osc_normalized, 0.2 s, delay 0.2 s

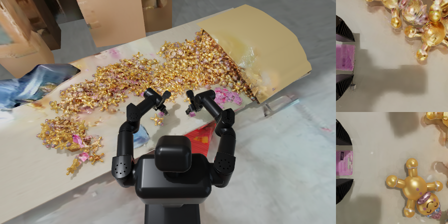R 591 -169 15, 23 10 -97, 41 -91 0, 56. L 594 62 15, 18 -17 -97, -68 -73 0, 55. Camera -180 15 1346, 50 1 -87, -1 -100 -1

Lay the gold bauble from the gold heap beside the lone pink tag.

[0.058, 0.006, 0.137, 0.002, -0.075, -0.098, -0.19, -0.016, 0.017, 0.155, 0.000, 0.000, 0.000, -0.18]
